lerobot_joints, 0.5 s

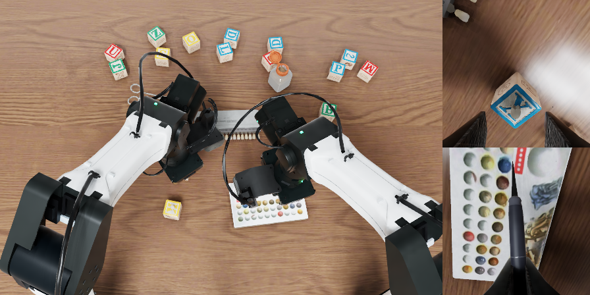R joints 29 99 63 -52 -4 -81, 262 -96 61, 2 7 -100, 94 32 4, 8. L joints -26 106 70 -50 3 31, 310 95 57, 6 -8 -99, -84 -55 -1, 41. Camera 21 36 910, 35 -2 -93, -1 -100 2
{"right_j1.pos": 29.5, "right_j2.pos": 98.7, "right_j3.pos": 62.8, "right_j4.pos": -51.6, "right_j5.pos": -4.1, "right_j6.pos": -80.7, "right_grip.pos": 8, "left_j1.pos": -26.3, "left_j2.pos": 105.6, "left_j3.pos": 70.3, "left_j4.pos": -49.7, "left_j5.pos": 3.0, "left_j6.pos": 31.4, "left_grip.pos": 41}

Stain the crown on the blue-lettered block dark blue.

{"right_j1.pos": 29.5, "right_j2.pos": 98.7, "right_j3.pos": 62.8, "right_j4.pos": -51.6, "right_j5.pos": -4.1, "right_j6.pos": -80.7, "right_grip.pos": 0, "left_j1.pos": -26.2, "left_j2.pos": 107.1, "left_j3.pos": 70.0, "left_j4.pos": -49.0, "left_j5.pos": 3.2, "left_j6.pos": 31.3, "left_grip.pos": 42}
